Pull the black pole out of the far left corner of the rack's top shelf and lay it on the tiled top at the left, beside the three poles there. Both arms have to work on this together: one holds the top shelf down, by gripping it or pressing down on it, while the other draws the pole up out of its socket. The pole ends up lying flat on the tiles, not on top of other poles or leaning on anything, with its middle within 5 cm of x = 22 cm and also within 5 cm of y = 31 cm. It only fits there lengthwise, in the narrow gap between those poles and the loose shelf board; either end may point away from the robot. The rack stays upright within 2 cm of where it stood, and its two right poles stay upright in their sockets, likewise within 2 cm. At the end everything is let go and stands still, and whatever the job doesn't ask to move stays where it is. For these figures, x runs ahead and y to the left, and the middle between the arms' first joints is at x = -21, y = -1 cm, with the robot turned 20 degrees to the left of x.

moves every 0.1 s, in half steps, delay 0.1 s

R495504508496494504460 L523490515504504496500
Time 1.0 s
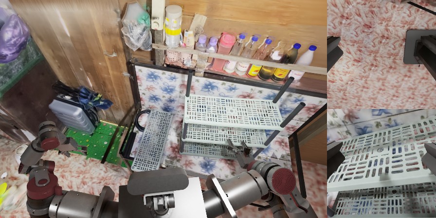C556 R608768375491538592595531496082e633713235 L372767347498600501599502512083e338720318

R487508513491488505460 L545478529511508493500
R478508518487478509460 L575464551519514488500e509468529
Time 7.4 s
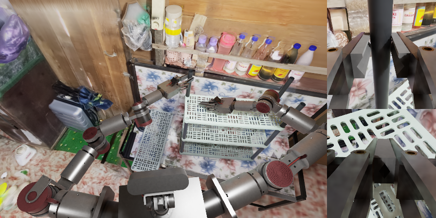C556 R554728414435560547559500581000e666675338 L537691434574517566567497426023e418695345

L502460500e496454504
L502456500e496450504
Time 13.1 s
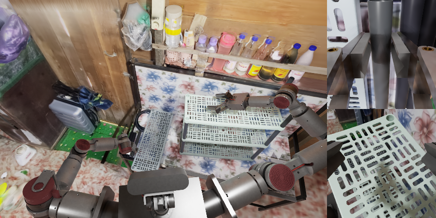C556 R564712406436562545558500581082e670675330 L438847386502599514402499522023e395722341

L502504498
hold
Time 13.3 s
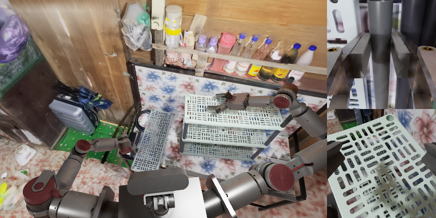C556 R564712406436562545558500581082e670675330 L438848385502599514402499522023e395722341

hold
hold
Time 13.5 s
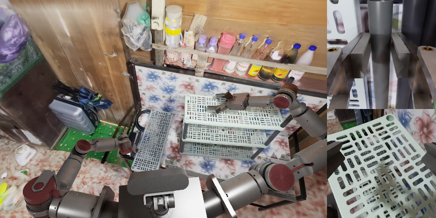C556 R564712406436562545558500581082e670675330 L438848385502599514403499522023e395722341

hold
L500500500500500500514
L500498500500500500506
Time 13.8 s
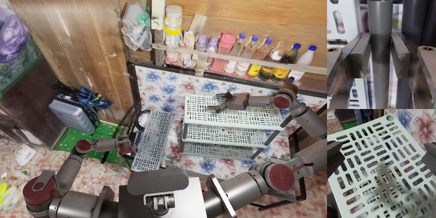C556 R564712406436562545558500581082e670675330 L438848385502599514403499522025e395722341

hold
hold
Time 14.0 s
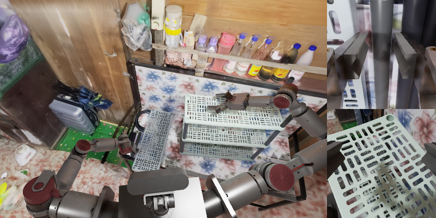C556 R564712406436562545558500581082e670675330 L438848385502599513402499522029e395722341

L498494500
L498488500
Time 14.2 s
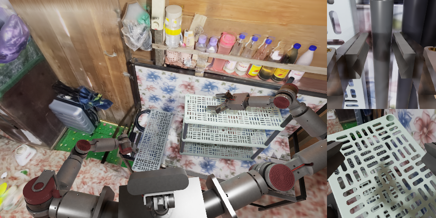C556 R564712406436562545558500581082e670675330 L438848385503599513403500522029e395722341

L500470502
L500454502
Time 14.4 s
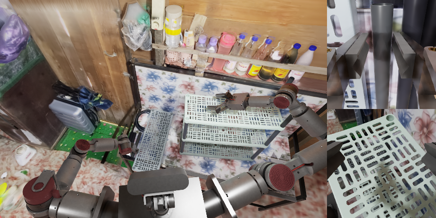C556 R564712406436562545558500581082e670675330 L438846384502599513402500522029e393720342

L498426500
L494404495
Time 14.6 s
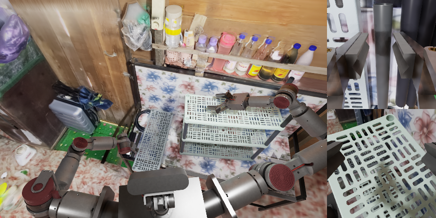C556 R564712406436562545558500581082e670675330 L438839383502599512402500522029e390716344

L491398487502502500540
L488398479502502500540
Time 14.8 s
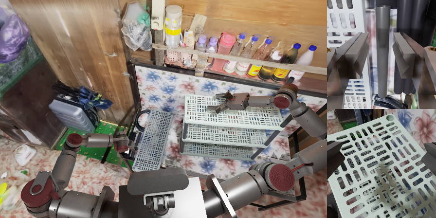C556 R564712406436562545558500581082e670675330 L438831381502599512402500522035e386711346

L488418479502500500540
L490438481502500500522
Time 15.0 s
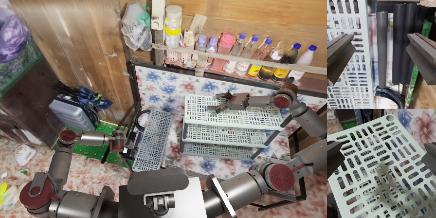C556 R564712406436562545558500581082e670675330 L437820378503599513403500522072e380705347

L495468489502500500510e478492498
L498490500e490504497
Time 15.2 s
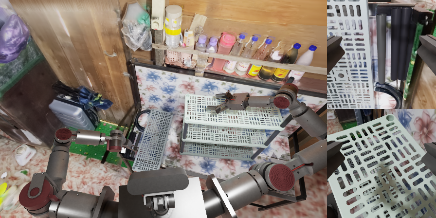C556 R564712406436562545558500581082e670675330 L436815377503599514403499523081e378703347

hold
hold
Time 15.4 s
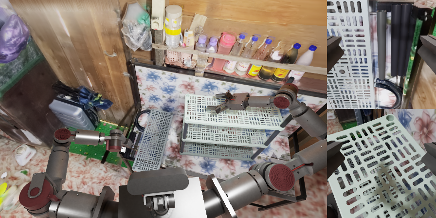C556 R564712406436562545558500581082e670675330 L436815377503599514403499523081e377703347

hold
hold
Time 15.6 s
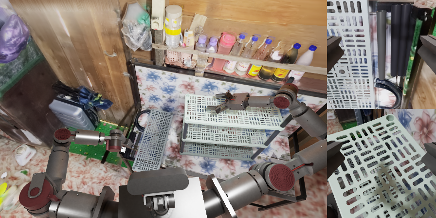C556 R564712406436562545558500581082e670675330 L436815377503599514403499523081e377703347

hold
hold
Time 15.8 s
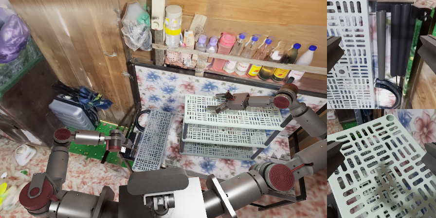C556 R564712406436562545558500581082e670675330 L436815377503599514403499522081e377703347

hold
hold
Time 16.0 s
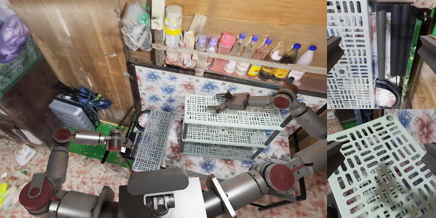C556 R564712406436562545558500581082e670675330 L436815377503599514403499522081e377703347

hold
hold
